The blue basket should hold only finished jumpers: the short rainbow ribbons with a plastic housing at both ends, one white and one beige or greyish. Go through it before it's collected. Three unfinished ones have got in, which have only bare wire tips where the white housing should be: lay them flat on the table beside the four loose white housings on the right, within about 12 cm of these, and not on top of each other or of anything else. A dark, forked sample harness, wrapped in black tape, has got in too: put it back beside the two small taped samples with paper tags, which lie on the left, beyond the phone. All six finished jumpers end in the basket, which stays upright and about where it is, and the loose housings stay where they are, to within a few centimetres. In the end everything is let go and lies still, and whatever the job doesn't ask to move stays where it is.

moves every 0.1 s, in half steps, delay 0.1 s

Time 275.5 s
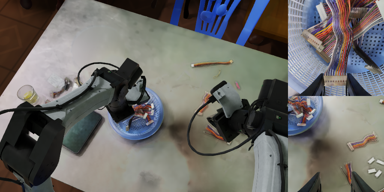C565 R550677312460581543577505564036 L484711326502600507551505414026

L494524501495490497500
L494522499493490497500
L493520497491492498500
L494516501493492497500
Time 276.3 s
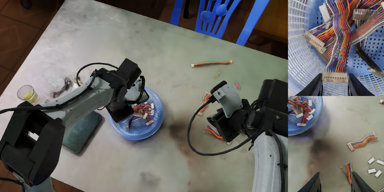C565 R550677312460581543577505564036 L484712326503600508553505415034

L497514496494496499500
L500510498
L500506500
hold
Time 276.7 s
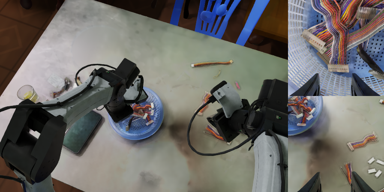C565 R550677312460581543577505564036 L484713326504600505555502417037

hold
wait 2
L502488500502492500500
L505478497504484497500
L513476491507470493494
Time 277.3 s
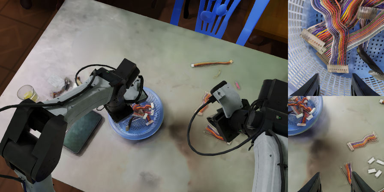C565 R550677312460581543577505564036 L484714326504600505557502418037

L519474484508460490494
L522472477510452490493
L528468476512450487500
L530474476514448489500
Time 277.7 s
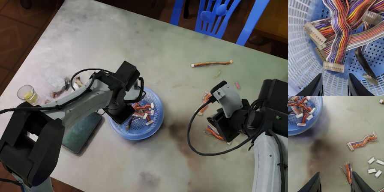C565 R550677312460581543577505564036 L485713325505600507572501431029

L524478479514450491500
L517482484511460494500
L510484490511466496500
L511486494513468495500
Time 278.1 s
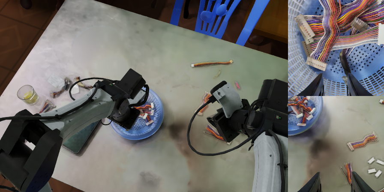C565 R550677312460581543577505564036 L489712322508599512586499449028

L513488491514470497500
L511486492514474497500
L507486494514476497500
L505484497514478497500
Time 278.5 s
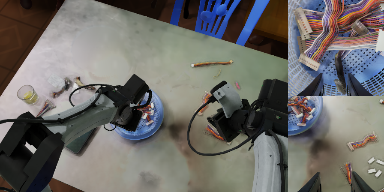C565 R550677312460581543577505564036 L490714321508598516593499462028

L505482497512486500500
L504482499510492500500
L502480502510496500500
L502480502510500500500
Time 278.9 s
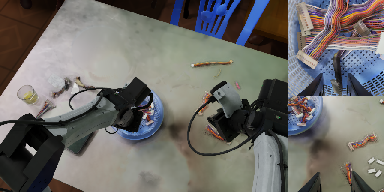C565 R550677312460581543577505564036 L491714321507598518595498470028

L502480500509500502500
L502478502509502502500
L502482502508502500500
L498488502
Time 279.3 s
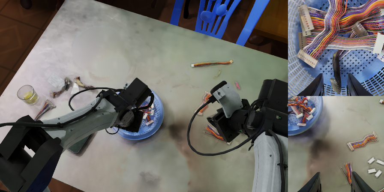C565 R550677312460581543577505564036 L491713321507598520595499470028

L498496498
hold
L500504498
hold
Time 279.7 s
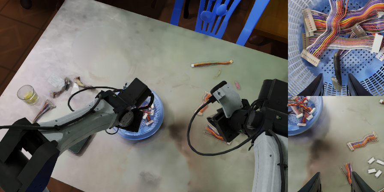C565 R550677312460581543577505564036 L491711321507597522595500470028

hold
L502506500500500500495
L502512500500498500495
L504520501500496500493
L504526501498494500495
L502530502496494503500
